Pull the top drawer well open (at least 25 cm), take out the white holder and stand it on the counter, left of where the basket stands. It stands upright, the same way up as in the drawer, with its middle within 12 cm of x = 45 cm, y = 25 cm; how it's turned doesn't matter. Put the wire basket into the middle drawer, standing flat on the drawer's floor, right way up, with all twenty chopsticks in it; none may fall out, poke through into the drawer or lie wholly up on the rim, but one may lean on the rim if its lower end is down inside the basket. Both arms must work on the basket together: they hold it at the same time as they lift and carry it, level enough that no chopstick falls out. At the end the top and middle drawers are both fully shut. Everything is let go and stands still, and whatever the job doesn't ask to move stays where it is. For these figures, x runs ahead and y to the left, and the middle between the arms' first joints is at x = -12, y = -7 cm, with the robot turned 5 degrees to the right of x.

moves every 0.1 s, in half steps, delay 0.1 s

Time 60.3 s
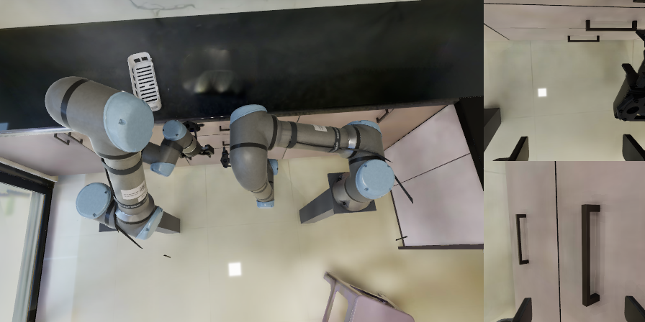C574 R496858372496581559494441581087 L453805344516599501599484506087

R503488436
R500490458
R499494474
R499494486
R498496492
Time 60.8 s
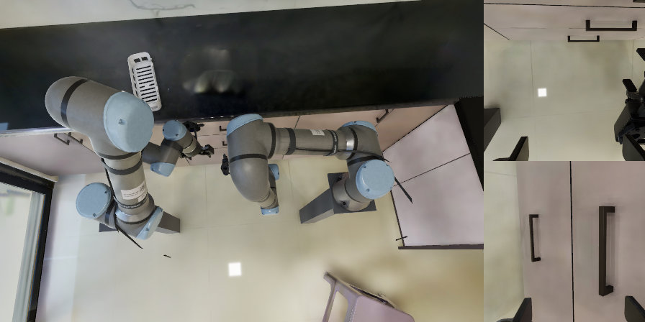C574 R497856364496581559494441581087 L453805344516599501599484506087

R498496496
R498496496
R498498498
hold
hold
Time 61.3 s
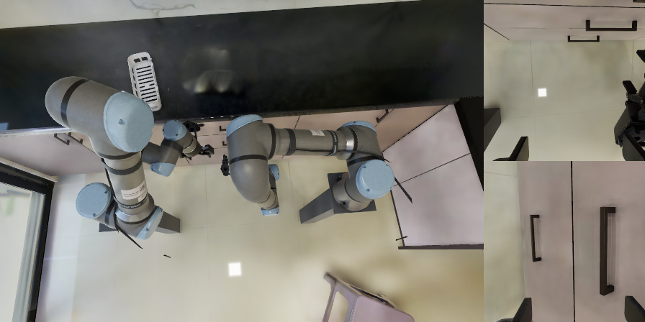C574 R496856363496581559494441581087 L453805344516599501599484506087

hold
hold
hold
hold
hold
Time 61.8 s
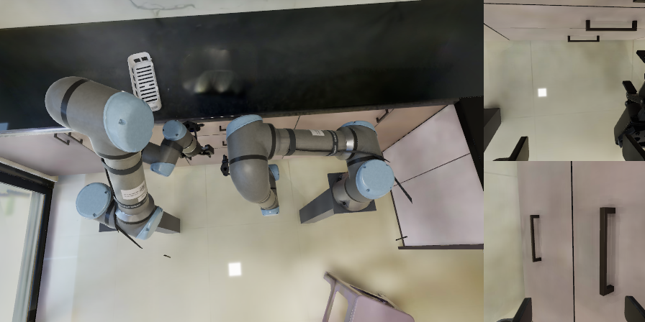C574 R496856363496581559494441581087 L453805344516599501599484506087

hold
hold
hold
hold
hold
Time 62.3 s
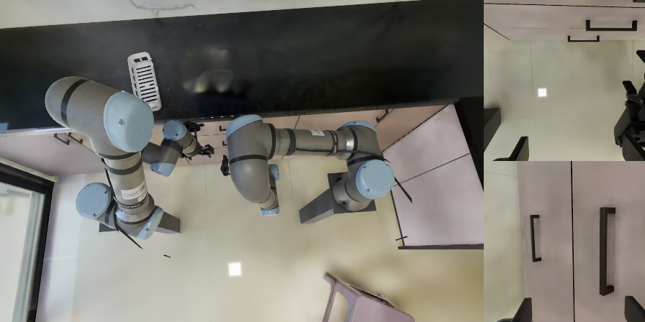C574 R496856363496581559494441581087 L453805344516599501599484506087

done
